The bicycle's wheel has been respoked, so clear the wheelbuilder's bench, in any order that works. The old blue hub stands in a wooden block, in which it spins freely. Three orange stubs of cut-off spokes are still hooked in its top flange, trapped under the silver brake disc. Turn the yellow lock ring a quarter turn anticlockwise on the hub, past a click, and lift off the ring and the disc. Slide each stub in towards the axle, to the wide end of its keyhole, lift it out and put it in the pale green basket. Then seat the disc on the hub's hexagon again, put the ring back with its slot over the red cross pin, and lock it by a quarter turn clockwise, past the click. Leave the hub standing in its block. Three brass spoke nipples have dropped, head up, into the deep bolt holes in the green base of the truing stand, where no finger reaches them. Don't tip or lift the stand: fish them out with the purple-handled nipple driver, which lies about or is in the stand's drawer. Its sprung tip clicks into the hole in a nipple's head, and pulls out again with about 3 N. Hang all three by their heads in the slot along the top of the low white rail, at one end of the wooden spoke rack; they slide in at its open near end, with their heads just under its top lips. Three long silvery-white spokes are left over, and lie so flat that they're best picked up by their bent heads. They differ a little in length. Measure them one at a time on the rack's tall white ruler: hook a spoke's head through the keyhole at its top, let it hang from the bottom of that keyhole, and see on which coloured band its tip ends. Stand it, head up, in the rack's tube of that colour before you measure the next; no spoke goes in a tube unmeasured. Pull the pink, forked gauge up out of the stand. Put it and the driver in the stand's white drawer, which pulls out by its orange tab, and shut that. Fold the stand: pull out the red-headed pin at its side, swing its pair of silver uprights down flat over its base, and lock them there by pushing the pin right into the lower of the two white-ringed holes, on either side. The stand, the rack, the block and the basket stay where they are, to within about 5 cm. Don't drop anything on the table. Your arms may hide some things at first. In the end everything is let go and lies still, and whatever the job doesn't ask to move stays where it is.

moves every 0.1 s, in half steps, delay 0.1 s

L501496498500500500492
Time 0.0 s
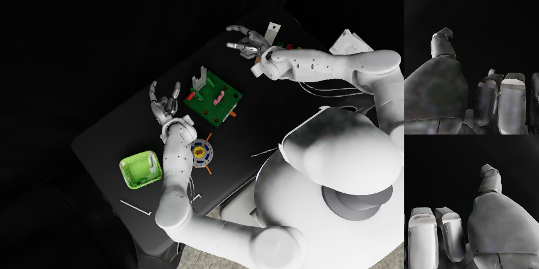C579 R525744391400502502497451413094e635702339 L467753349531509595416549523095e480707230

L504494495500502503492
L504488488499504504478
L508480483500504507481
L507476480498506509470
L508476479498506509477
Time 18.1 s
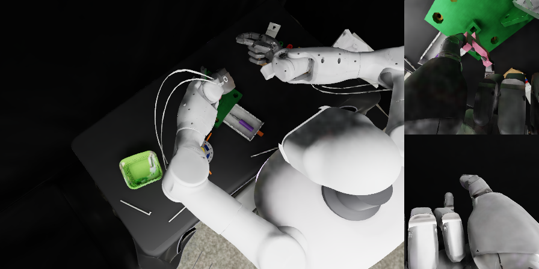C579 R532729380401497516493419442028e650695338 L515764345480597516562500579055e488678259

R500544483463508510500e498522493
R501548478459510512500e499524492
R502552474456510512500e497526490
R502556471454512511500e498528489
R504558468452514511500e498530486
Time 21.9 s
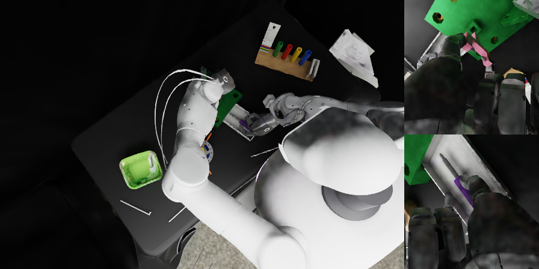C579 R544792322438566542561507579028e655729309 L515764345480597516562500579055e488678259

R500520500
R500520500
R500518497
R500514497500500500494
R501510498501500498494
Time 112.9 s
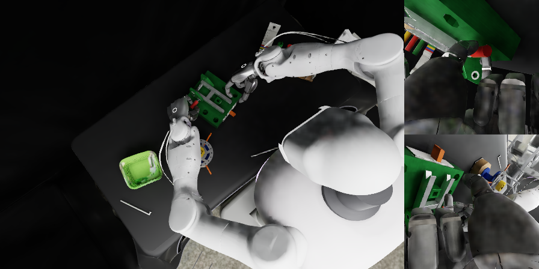C579 R533769342488581443576470442035e628688344 L489788341535587534431499573013e489721229

L508500506
L506500505
L506500505
L508500506
L507498508
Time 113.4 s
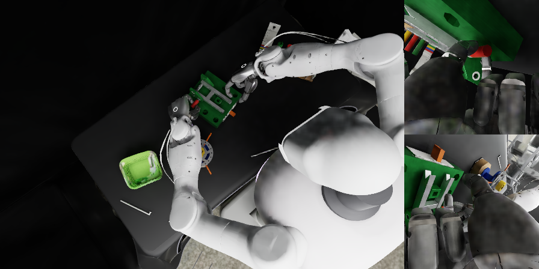C579 R533769342488581443576470442035e628688344 L490789341535587534431500573013e490721230

L507498508
L506498505
L508498506
L508498506
L506498505
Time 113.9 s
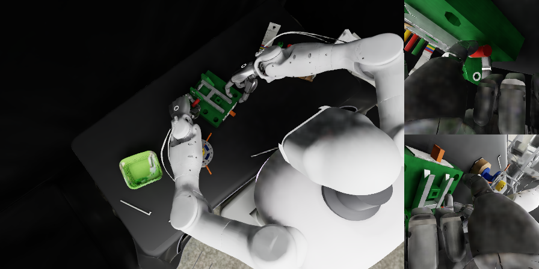C579 R533769342488581443576470442035e628688344 L491789343535587534431500573013e490721231

L505498504
L505498504
L505498504
L505498504
L504498501
L504498501
L503500502
L503500502
L504498501
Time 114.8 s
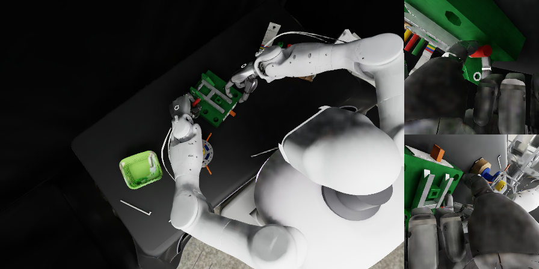C579 R533769342488581443576470442035e628688344 L491789343535587534432499573013e491721232

hold
hold
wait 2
L503500502
L505500504
L506500505
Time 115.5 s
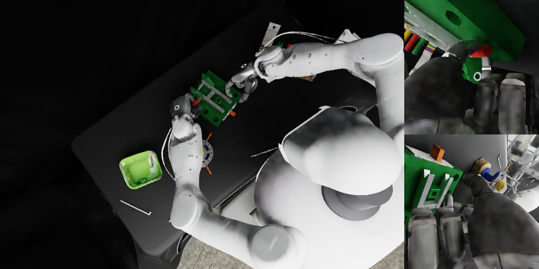C579 R533769342488581443576470442035e628688344 L491788343535587534432499573013e491721232

L508498506
L506498505
L503500502
L503500502
L504498501
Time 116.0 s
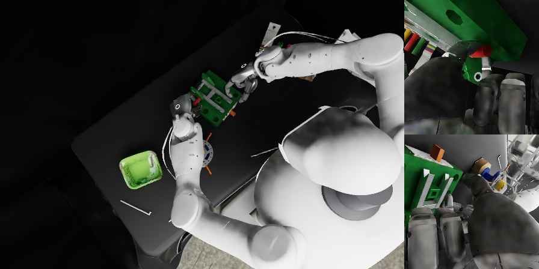C579 R533769342488581443576470442035e628688344 L492788344535587534432500573013e491721232

hold
hold
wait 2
L502500501500500500517
L502500501500500500517
L503500500501500498514
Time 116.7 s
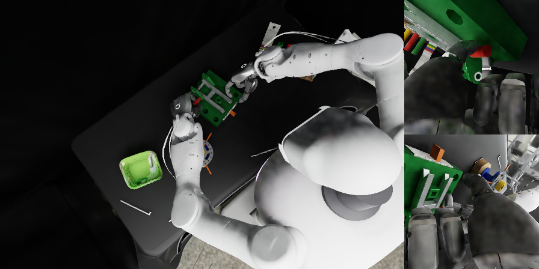C579 R533769342488581443576470442035e628688344 L492788344535587534432499573018e491721232

hold
hold
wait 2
L499494502
L498488499
L497472498
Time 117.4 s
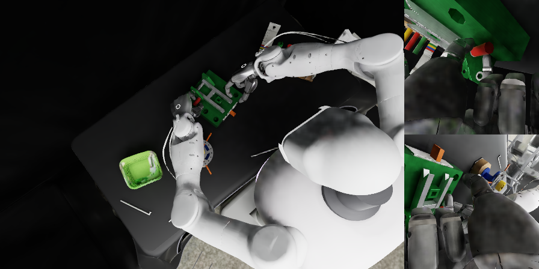C579 R533769342488581443576470442035e628688344 L493787344536587534432500573025e491721232

L494460495
L494460495
L494464495
L497480498
hold
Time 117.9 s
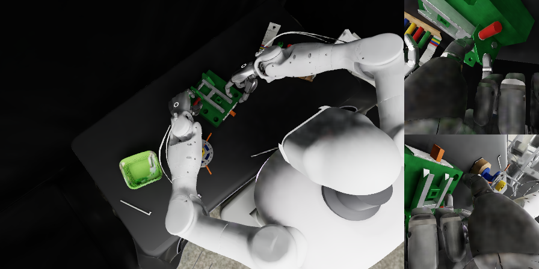C579 R533769342488581443576470442035e628688344 L492778343536587534432500573025e487718228

hold
hold
L492500494500500503500e495496496
L475500476506502509500e483484480
L450496453510506517500e468468459
L431494426513508522500e458452439
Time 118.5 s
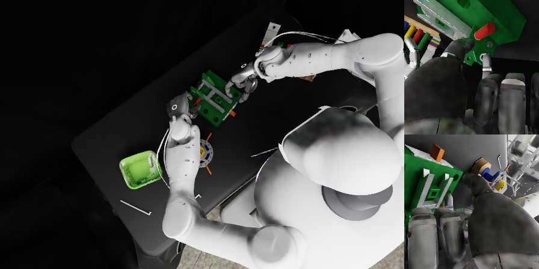C579 R533769342488581443576470442035e628688344 L486778338531588537434492574025e483713222

L423494400515508524500e458440423
L424494375515506524500e463432410
L430492357514504521500e475430404
L438490349512504517500e486430402
L453486352512500511500e498436409
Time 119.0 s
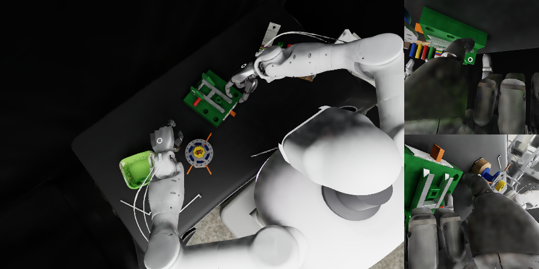C579 R533769342488581443576470442035e628688344 L470777307517587546442471576025e476699203

L470482370510498507500e507446420
L481484398508498506500e511460438
L489490442505498504500e508478466
L496496479e502492487
hold
